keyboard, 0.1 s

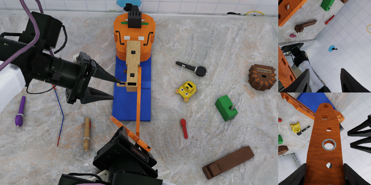R -6 575 199, 6 55 84, -73 -54 41, 45. L -47 592 322, 89 45 -6, 38 -66 65, 38. Camera 841, 2 88 47, 100 -2 0

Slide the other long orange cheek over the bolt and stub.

R> r1 w12 i2 q1 l4 x45
